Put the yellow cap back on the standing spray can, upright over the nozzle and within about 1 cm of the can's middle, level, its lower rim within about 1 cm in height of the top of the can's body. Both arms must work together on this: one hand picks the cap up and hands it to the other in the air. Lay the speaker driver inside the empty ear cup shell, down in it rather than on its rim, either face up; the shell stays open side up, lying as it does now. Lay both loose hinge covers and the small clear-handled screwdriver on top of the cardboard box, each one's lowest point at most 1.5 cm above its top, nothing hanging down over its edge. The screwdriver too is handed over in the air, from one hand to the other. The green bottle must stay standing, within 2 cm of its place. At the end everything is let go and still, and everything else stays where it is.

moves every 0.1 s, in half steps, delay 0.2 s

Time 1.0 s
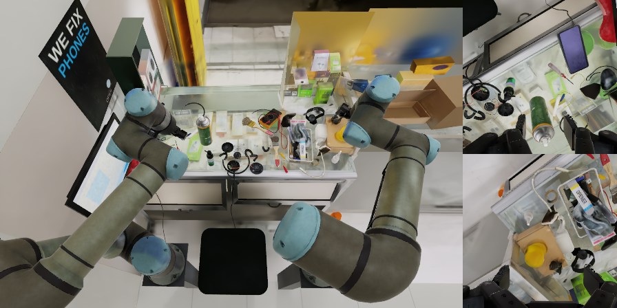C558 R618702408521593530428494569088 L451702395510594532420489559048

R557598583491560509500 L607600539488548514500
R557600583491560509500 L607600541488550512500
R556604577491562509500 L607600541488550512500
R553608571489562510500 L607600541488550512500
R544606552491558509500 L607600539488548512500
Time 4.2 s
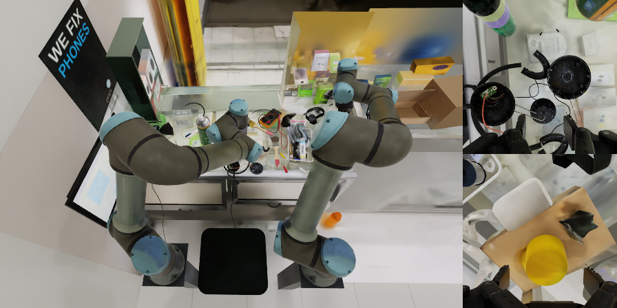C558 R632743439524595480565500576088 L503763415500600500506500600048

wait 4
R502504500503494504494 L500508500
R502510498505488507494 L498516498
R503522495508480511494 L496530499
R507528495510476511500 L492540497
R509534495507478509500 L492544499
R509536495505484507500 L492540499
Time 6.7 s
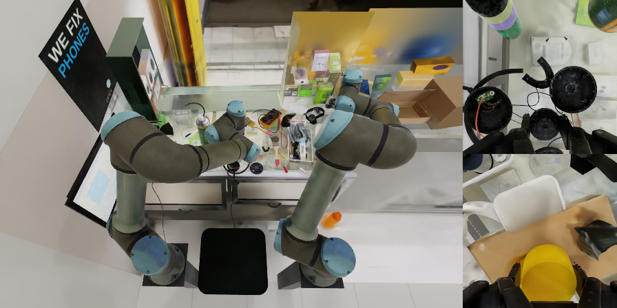C558 R633753438518598489551500586064 L499766417499600500488500599038

L460500532500430498490
L464506530500436498490
L469510525500444500490
L480512515500464500490
L489512510500480500490
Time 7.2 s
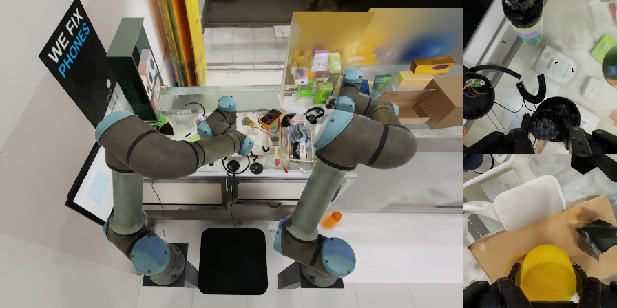C558 R633753438518598489551500586064 L491767423500600500440500580038

L496508503500494500490
L498504500
hold
hold
hold
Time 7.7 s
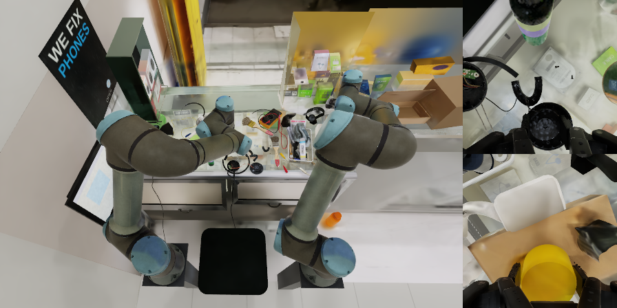C558 R633753438518598489551500586064 L489768424499600500434500575038

hold
R490488501 L501500504
R480478501 L499500506
R454452501 L499500510
R435438499 L499500508
R406426494 L499500506500500500514
R391428488 L498500502500500500510
R372438480 L498500502500500500510
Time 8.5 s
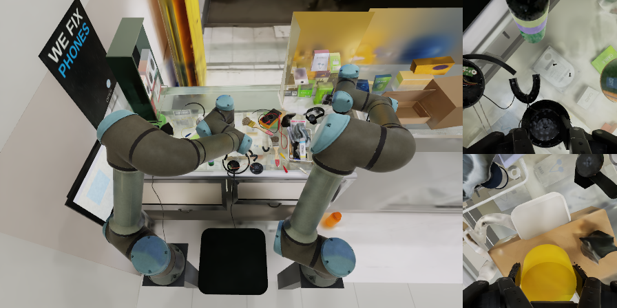C558 R620741437518598489552500586064 L490768425499600500434500575041

R369450477
R362462472 L500490502505498495500
R364468469 L500482500511498490500
R360472468 L506458497525494478500
R362472468 L509440495534492471500
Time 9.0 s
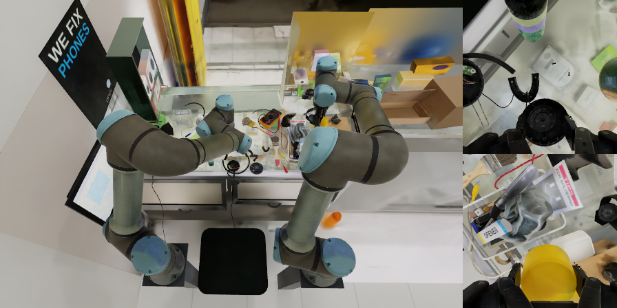C558 R591731431518598489552500586064 L490766426503600504433499574048

R360472470 L522424485545490461540
R362472468 L531418477550490458540
R362472470 L541418466554490456540
R362470470 L547420461554488456527
R362472470 L552426454554490456514
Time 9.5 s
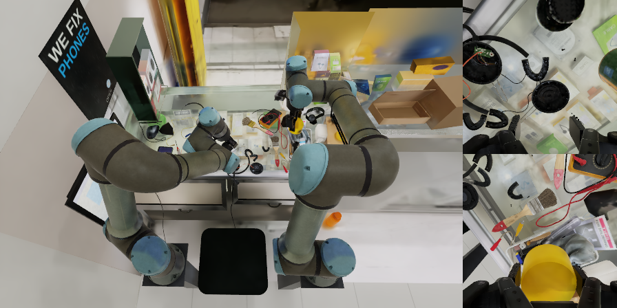C558 R560725424518598489552500586064 L495750421530586540426494568080

R362472468 L554426454554488456500
R372474470 L554428452554490456500
R385476474 L553430450552488456500
R416486482 L551430450552490456500
R441490486 L553430450552490456500
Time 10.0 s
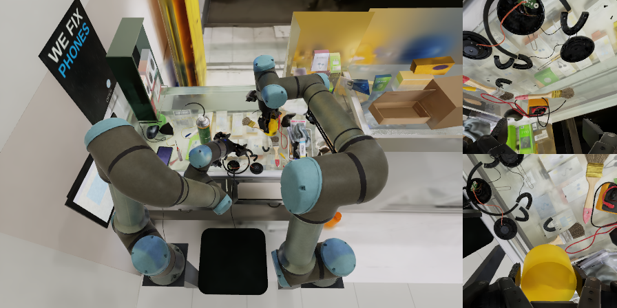C558 R534720418518598489552500586064 L506735412548552571420494559088

R473496494 L548436455549490461500
R486498498 L542444457543490465500
L530458469533494475500
L523472478521496481500
L511486490511498490500
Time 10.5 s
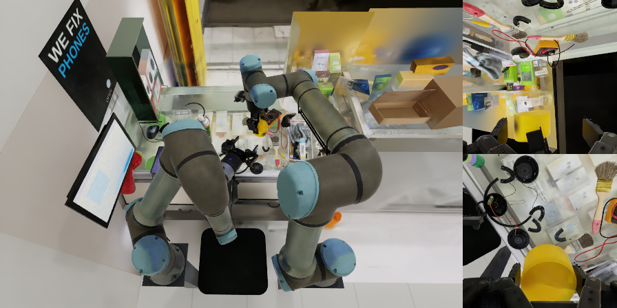C558 R527718416518598489552500586064 L516721402551508586414499551088

L505494495
hold
hold
hold
hold
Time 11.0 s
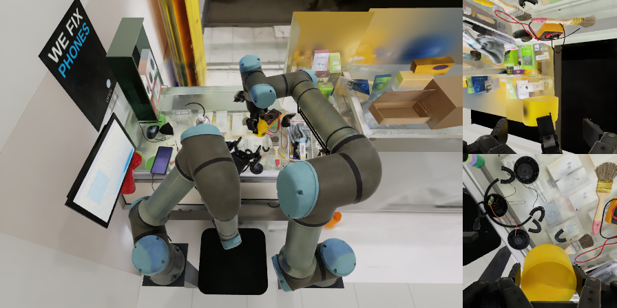C558 R527718416518598489551500586064 L517719401550501586414500550088

L505500507
L512500514
L523498533
L531498546
L535496560
L537498561
L532500554
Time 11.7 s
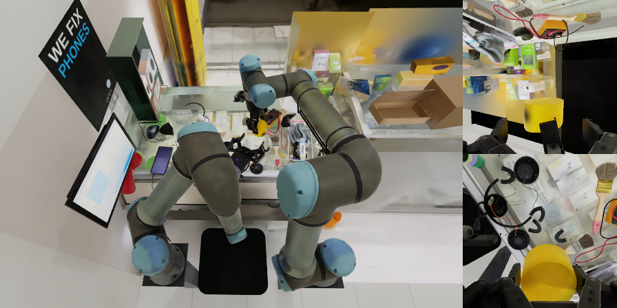C558 R527718416518598489551500586064 L523718408551501586414500551088

L527500545
L516500528
L509500521
L503502510500500502460
L501500506500500502460
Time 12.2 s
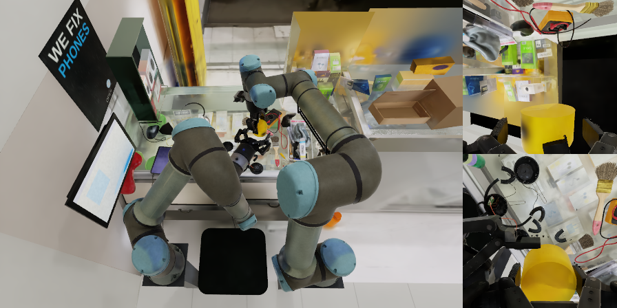C558 R527718416518598489551500586064 L529718417551501586414500551088

L500500500500500500460
L498498500500500500474
L502498498500502500482
L502498498500502500482
L504498499500502500482
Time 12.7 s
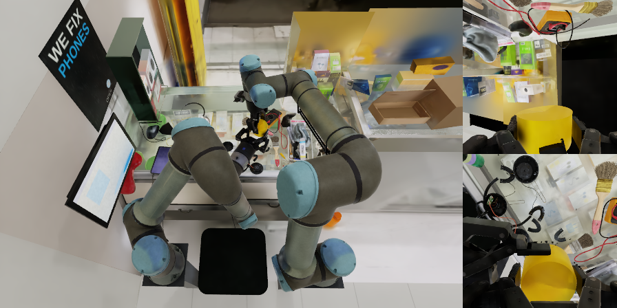C558 R527718416518598489551500586064 L528718418550502586414500550064

hold
hold
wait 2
R498500500500500502517
R498500500500500502517
R498500500500498502517
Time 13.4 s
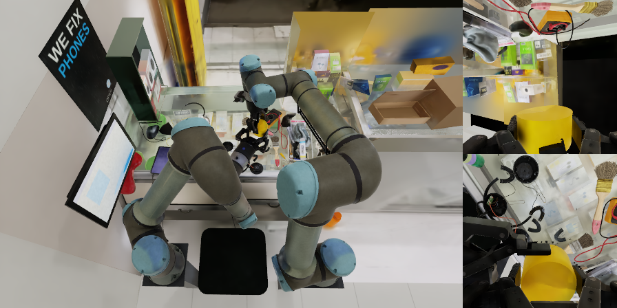C558 R527718416518598489551500586064 L528719418551502586414500551064

R502500500500498500511
R502488500
R502476500
R500452500
R500438500
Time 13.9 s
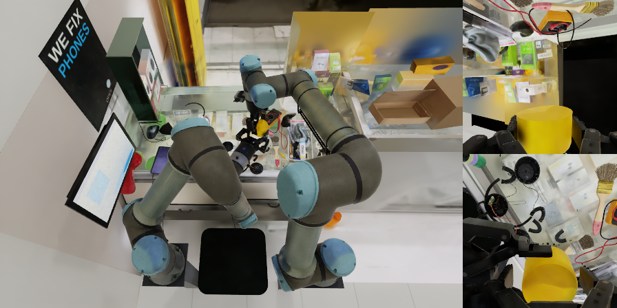C558 R527716416518598489551501586080 L529718418551502586414500551064

R500442500 L482498505
R500456500 L467498511
R500492498502506500462 L427496523
R499516496504512501462 L402494533
R501556490507526503462 L369492541
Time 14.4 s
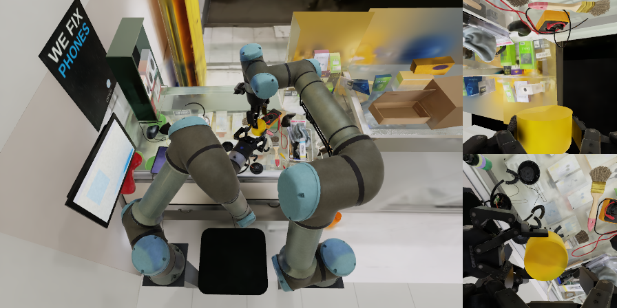C558 R527708416518598489552500585073 L521718420551502586414500551064

R500578488507536505478 L361490547
R504608483509550507493 L351490548
R502620484511556506500 L353490548
R503630479511560506500 L351490548
R501630482511560506500 L353490548
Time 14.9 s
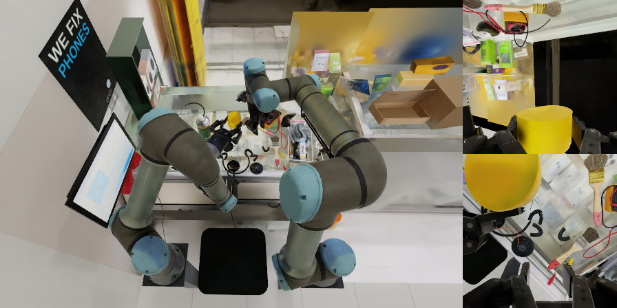C558 R527728412510599491577497563043 L490716431551502586414500551064

R503634481511560508500 L367496544
R502634484511560508500 L380504538
R503620490511554506500 L419512526
R501608492509548507500 L444518518
R502576498507534505500 L479514507
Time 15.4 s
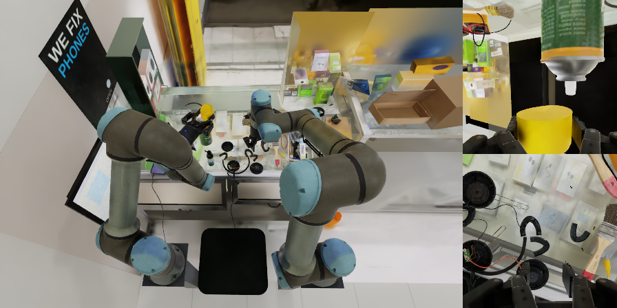C558 R527755409502600497596498526043 L465715439551501586414500551064

R502554498503524504500 L486508504
R502524500502510500500
R502512498
hold
hold
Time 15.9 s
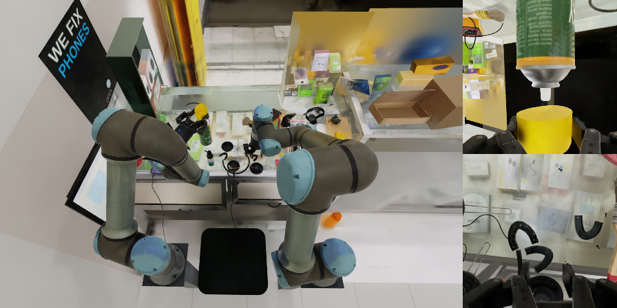C558 R527766409500600500600500510043 L463716440551502586414500551064

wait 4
R500502500 L502506500
R500504502 L502514500
R502510502 L502528502
R502516500 L502538502
R502520500 L502546502
R502520502 L502548500
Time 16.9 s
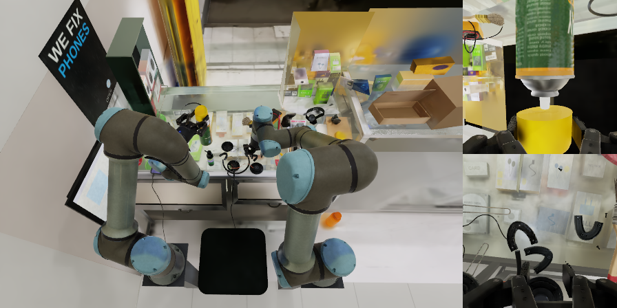C558 R527767409500600500600500510043 L462722440551502586414500551064

R502516502 L502540500
R502512500 L502530500
R504506499 L502516502
R504504499 L502510502
L502508502
